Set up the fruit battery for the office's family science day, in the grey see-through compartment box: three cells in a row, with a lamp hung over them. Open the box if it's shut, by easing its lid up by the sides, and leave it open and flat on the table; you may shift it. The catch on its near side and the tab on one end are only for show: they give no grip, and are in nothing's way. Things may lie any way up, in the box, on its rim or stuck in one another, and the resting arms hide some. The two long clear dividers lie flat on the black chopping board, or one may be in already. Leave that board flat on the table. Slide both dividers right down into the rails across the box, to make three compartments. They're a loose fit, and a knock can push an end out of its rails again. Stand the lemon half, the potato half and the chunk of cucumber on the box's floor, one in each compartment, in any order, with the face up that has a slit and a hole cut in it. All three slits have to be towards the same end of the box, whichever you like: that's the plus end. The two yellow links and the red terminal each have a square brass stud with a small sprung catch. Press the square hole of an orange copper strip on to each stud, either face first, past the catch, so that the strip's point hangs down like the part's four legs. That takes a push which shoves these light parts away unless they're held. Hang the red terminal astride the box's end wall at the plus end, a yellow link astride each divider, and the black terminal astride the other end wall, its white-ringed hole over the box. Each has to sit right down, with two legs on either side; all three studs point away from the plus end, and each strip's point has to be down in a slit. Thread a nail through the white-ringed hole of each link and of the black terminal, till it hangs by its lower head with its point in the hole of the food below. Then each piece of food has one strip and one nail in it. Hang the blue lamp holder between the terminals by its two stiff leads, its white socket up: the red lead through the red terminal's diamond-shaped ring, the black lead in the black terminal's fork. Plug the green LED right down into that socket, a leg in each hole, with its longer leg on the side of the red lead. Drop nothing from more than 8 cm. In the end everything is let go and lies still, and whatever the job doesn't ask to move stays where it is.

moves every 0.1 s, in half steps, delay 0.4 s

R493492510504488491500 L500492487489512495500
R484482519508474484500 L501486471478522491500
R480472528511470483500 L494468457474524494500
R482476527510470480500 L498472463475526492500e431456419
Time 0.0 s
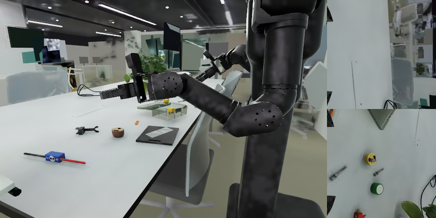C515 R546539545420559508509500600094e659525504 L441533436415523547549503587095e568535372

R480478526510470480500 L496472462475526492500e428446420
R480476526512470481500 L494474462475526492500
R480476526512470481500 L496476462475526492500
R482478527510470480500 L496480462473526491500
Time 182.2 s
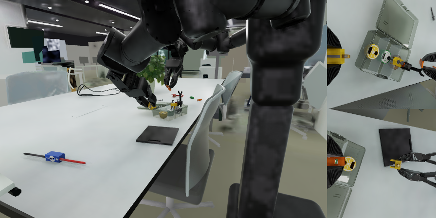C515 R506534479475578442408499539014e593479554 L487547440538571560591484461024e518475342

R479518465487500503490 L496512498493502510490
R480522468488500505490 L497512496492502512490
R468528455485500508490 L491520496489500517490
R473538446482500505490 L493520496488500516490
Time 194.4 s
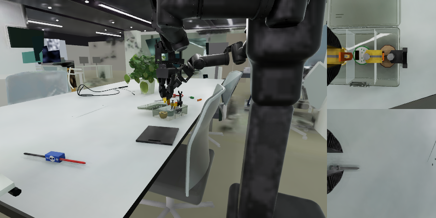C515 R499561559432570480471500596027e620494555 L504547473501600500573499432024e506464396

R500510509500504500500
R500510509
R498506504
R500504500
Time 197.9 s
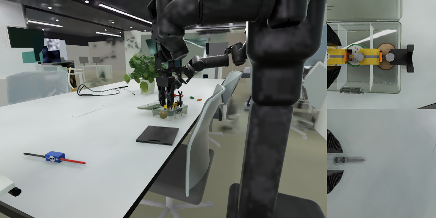C515 R499564563431571483475500597027e620496555 L504557473502600502574500432031e506470395

L499450497
L497460501
L497486501
hold
hold
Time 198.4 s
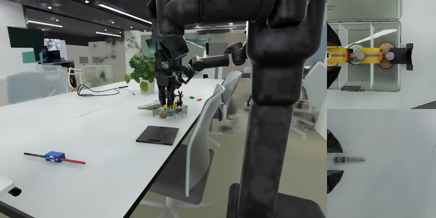C515 R499564563431571483475500597027e620496555 L504554473502600502573499432031e506469395

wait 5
R495506497
R489512495
R487512494
R492504498
R494502499
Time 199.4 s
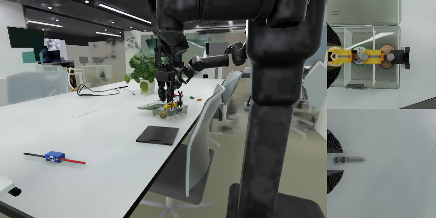C515 R499565563432571483475500597027e619496555 L504551473502600502573500432031e506467395

R491504500
R490506497
R490506497
R492504498
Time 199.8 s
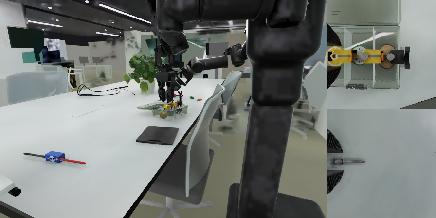C515 R498567562432571482475500597027e618497554 L504551473502600502574500432031e506467395

R494502499502500501473
R497500501501500498473
R502502501501500498481
R502502501500500500491
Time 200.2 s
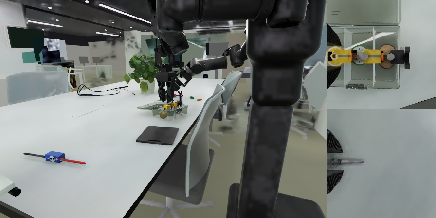C515 R496569562432571482475500597027e616498553 L504551473502600502574500432031e506467395

R502502501500500500491
R503502504501500498491
R503502504
R503502504
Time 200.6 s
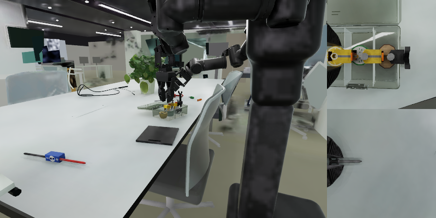C515 R495568561431571482475500597010e615499553 L504551473502600502574500432031e506467395

R503502504
R503502504
hold
R491480500507498504491 L476474477
R482456500515494505491 L453448455
R470450494520488510491 L442440456
R463458493523486512491 L452448463
R469472491520488510491 L460456467
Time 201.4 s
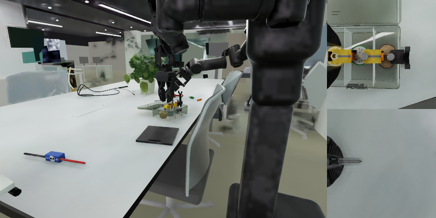C515 R495568562432571483475499597010e615498553 L503550472503600502573499432031e506466393

R466468488519488512491 L459456466
R464464487522488511491 L458454464
R466466483520488510491 L459456466
R467464481519488512491 L456456467
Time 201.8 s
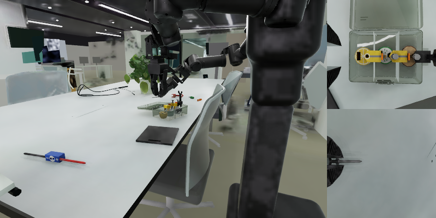C515 R491561562429570489468483593010e614496554 L494540463503600502574499432031e505459383

R467464481521486512491 L455454464
R468464480519486512491 L455456464
R464458473521484512491 L473476482
R460450469526482515491 L490492497
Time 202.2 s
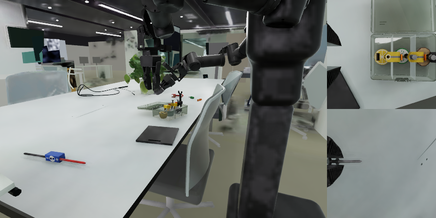C515 R485556561426567493463467587010e612496554 L487532456503600502573499432031e506454376

R456446463527480518491
R460446460527480518491
R463446457528480516491
R466446452528478516491
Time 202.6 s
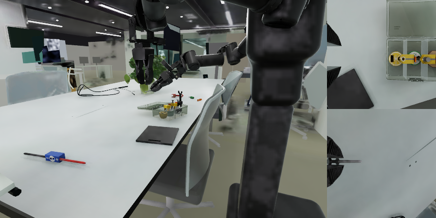C515 R479549558422562496457450576010e610495554 L480525450502600502574500433031e507451371

R468446448527476518491e489504495
R470448447527478518491e487506494
R474450445525478517491
R476450441525478517491
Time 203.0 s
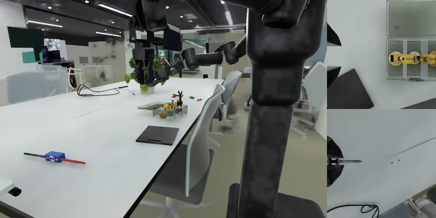C515 R471539551416554497455431557010e608494554 L480525450502600502574500432031e507451371

R478450440525478517491
R480452437526476515491
R485456435526476515490
R488456434525476517490
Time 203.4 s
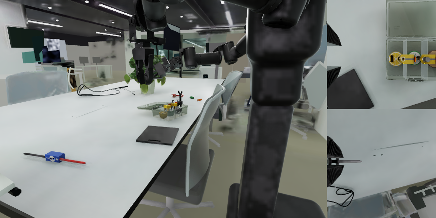C515 R465530542411544494456417534011e605493553 L480525451502600502574500432031e507451371

R492462429523474516490
R494464430524474514490
R499466430526476515490
R501466429526476515491
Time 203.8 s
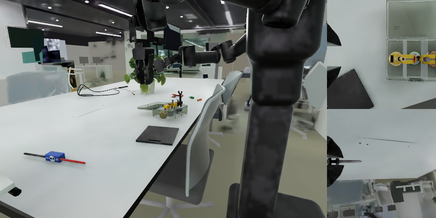C515 R462522530408536488463408509011e603492553 L480525451502600502574500432031e507451371

R507474428524474514490
R508474430524474514491e490500497
R512480430525474512490e493500496
R514482431524474514490
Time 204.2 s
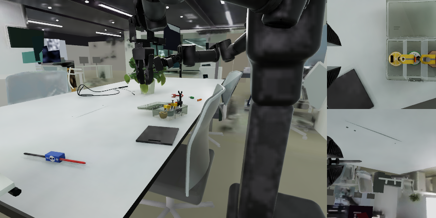C515 R461515518407530478473405485011e601490554 L480525451502600502574500432031e507451371

R518486433524474514490
R522490433525474512490
R523492435526474511490
R525496436526474511490
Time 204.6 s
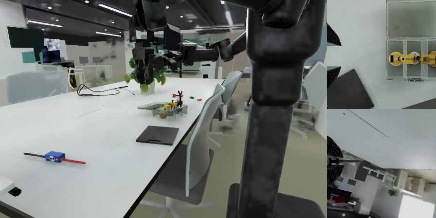C515 R463512504409527467486408463011e599489553 L480525451502600502574500432031e507451371

R527500440523474512490
R531504442524472510490
R533510447527474509490
R534508450526474511490
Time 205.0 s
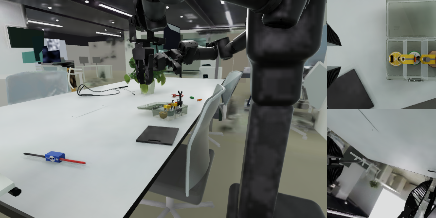C515 R467511492414527457502417445011e597487554 L480525451502600502574500432031e507451371

R537516452527472509491
R536518460527474509490
R537520465527476509490
R539524466528474507490
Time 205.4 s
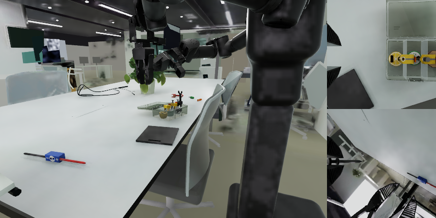C515 R473513482421530447519430432011e596484554 L480525451502600502574500432031e507451371

R540528473528474507490
R539528479528476507490e499496502
R542532483528476507490
R538528487526476506490
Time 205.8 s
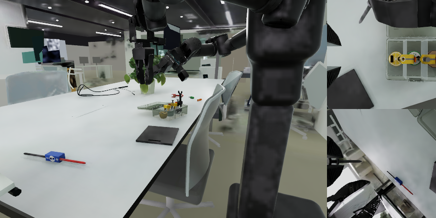C515 R480518475429537440536446424011e595482554 L480525451502600502574500432031e507451371

R538534494529476505490
R538534501530476506490
R536532504527478504491
R529526505522482504491
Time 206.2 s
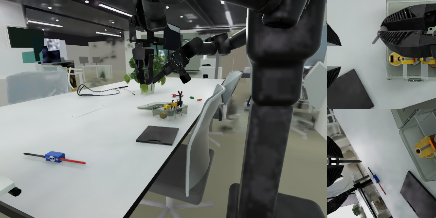C515 R487524471436545437551463422011e594481555 L480525451502600502574500432031e507451371

R523520507519486503491
R514510503509492500491
R510506503508494502491
R513510506510494503491
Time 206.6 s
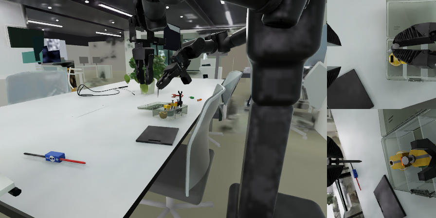C515 R495533472445557439565483426011e594477555 L480525451502600502574500432031e507451371

R513510504508494502491
R511508505509494500491
R509506504509494500491
R508504502506494501490
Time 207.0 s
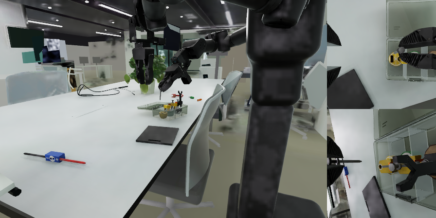C515 R497536473448561441570491429011e594476556 L480525451502600502574500432031e507451371

R511508501506494501491
R510506503506494501491
R506500501
hold
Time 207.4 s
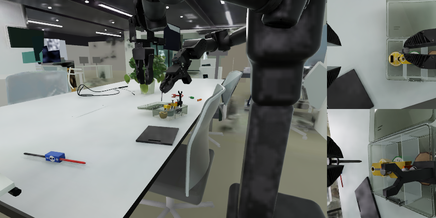C515 R499537475450565443572495431011e594475556 L480525451502600502574500432031e507451371

hold
hold
hold
hold
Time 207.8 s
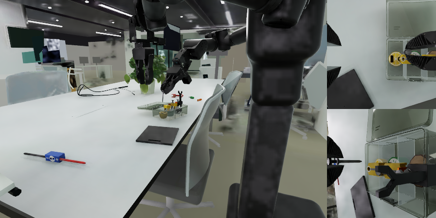C515 R500539475451566443574498433011e594475556 L480525451502600502574500432031e507451371

hold
R504502497
R507504495501502498491
R510506494
R507504495
R508504493503500499490
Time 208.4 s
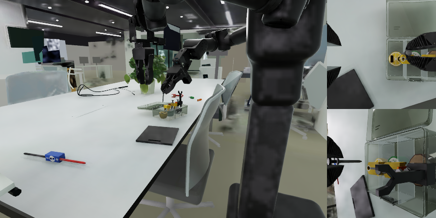C515 R501538475451566443575498433011e594475556 L480525451502600502574500432031e507451371

R508506493
R509506491
R505508494
R504512496501500498491
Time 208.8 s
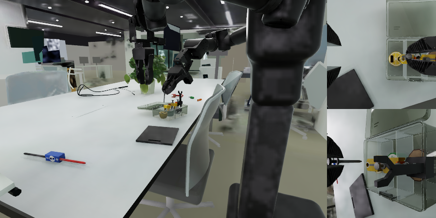C515 R502539474451567444574498433011e594475556 L480525451502600502574500432031e507451371

R502514496
R499514497
R498516499
R499516497
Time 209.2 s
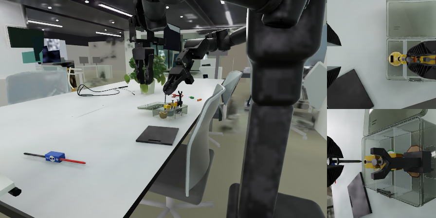C515 R503540474451568445574498433011e594475556 L480525451502600502574500432031e507451371

R502514496
R501514498
R499514497
R499516497
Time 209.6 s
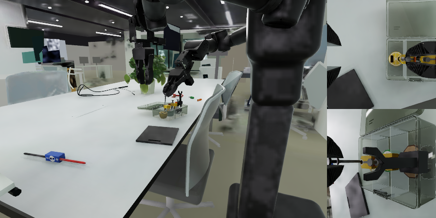C515 R503542473451568445574499433011e594476556 L480525451502600502574500432031e507451371

R499510497
R499510497
R500514496
R502516496
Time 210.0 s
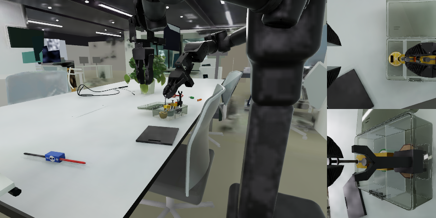C515 R503544473451568445574499433011e594477555 L480525451502600502574500432031e507451371

R501512498
R499512497
R499514497
R501516498
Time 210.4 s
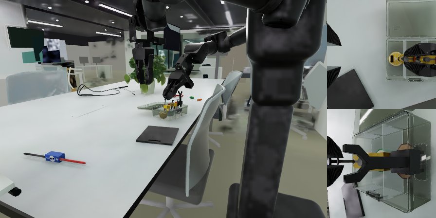C515 R503546473451568445574499433011e593478555 L480525451502600502574500432031e507451371

R501510498
R500512496
R500514496
R501516498
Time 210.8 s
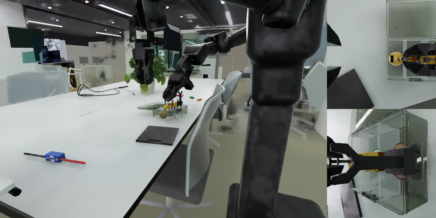C515 R503548473451568445574499433011e593479555 L480525451502600502574500432031e507451371

R501512498
R499506497
hold
hold
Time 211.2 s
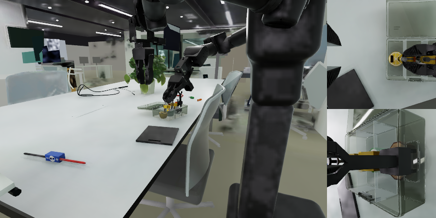C515 R503550473451568445574499433011e593480554 L480525451502600502574500432031e507451371

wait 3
R501502498500500500514
R501502498500500500507
R500500500500500500505
hold
hold
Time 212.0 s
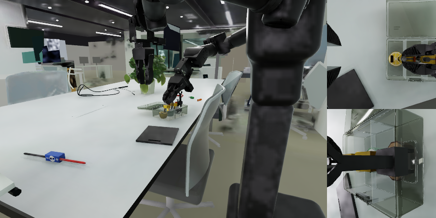C515 R503551472452568445574498433011e593480554 L480525451502600502574500432031e507451371

hold
R513484515
R524466528
R516472521
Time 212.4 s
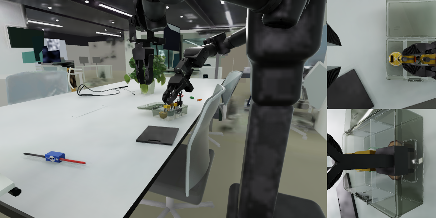C515 R503551472452568445574498433017e593480554 L480525451502600502574500432031e507451371

R504486504
hold
hold
hold
hold
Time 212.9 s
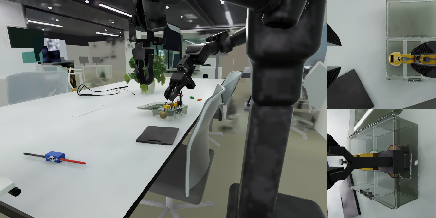C515 R505547476451568445574498432017e597477556 L480525451502600502574500432031e507451371

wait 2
R508460511
R516422521
R513428542501508503500
R514460558503514499500
R518478563503514495500
R514482563502514496500
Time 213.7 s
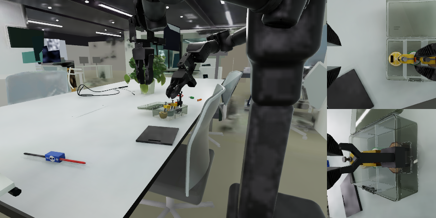C515 R508542477452569445574497432017e599475558 L480525451502600502574500432031e507451371

R514490567502516496500
R516494571502518496500
R508496542501510498500
R509498540502510496500
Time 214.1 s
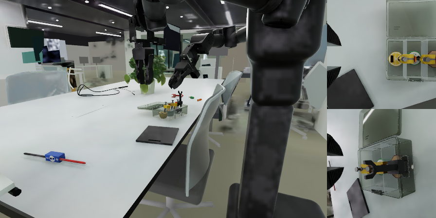C515 R511534489449570450567497426017e608469561 L480525451502600502574500432031e507451371

R514498558502516496500
R515498574502520496500
R511500541502510496500
R508502542502510496500
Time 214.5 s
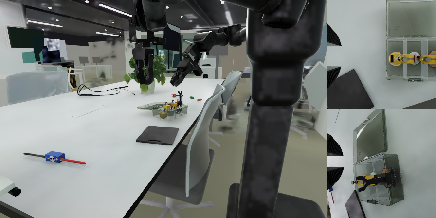C515 R514533500446572456560496420017e616467563 L480525451502600502574500432031e507451371

R513502560502516496500
R516504577502520496500
R507500544501510498500
R510504543502510496500
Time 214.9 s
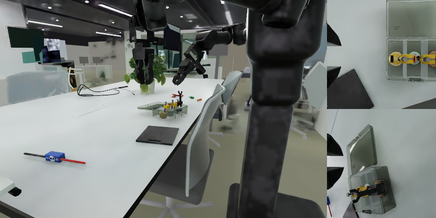C515 R517533511444574463551495414017e622465563 L480525451502600502574500432031e507451371

R514506558502514496500
R516506577503520495500
R509504545500512496500
R507506544501510498500
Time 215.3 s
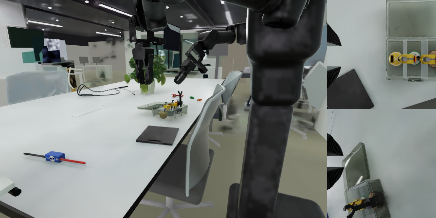C515 R519533522442576469542495410017e628464563 L480525451502600502574500432031e507451371

R514508558502514496500
R517512573503520495500
R510510543500512496500
R512512544500512496500
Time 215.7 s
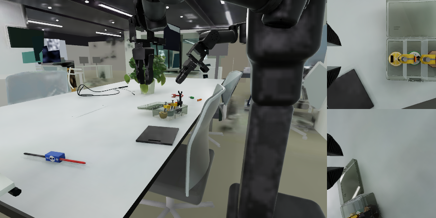C515 R522534532442578475534495406017e631463563 L480525451502600502574500432031e507451371

R516516559500516496500
R520520572503518495500
R513514542502510496500
R513516542502512496500
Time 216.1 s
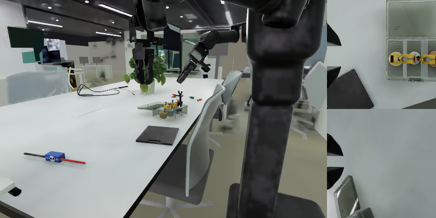C515 R524536544442579482524495403017e635462563 L480525451502600502574500432031e507451371

R516524559501516494500
R520528572501518494500
R513518542500510496500
R514520540502512496500
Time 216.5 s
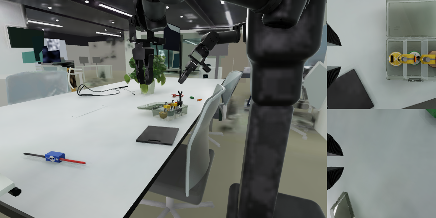C515 R527538555442581488514496401017e637462562 L480525451502600502574500432031e507451371

R515528554502516496500
R519536565501518494500
R514524540500512496500
R509528536500510496500
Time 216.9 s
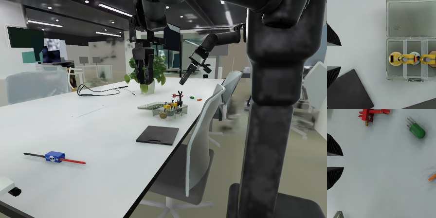C515 R529541565444583494505496400017e637462562 L480525451502600502574500432031e507451371

R511540546501514494500
R515544554503518495500
R510530534502512496500e496518500
R509530522500508496500e494518499
